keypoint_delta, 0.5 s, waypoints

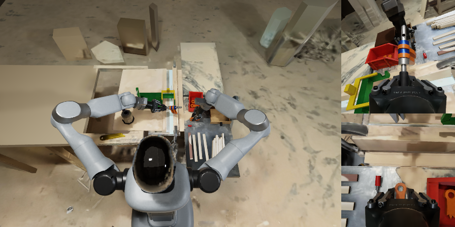R 180 1207 665, -34 94 -1, -3 0 100, 28. L -14 1077 674, 78 59 20, -5 37 -93, 20. Camera 1215, 1 86 51, 100 -2 0

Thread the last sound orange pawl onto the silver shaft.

R512437487452478528457477495 L500500500501492519499507482
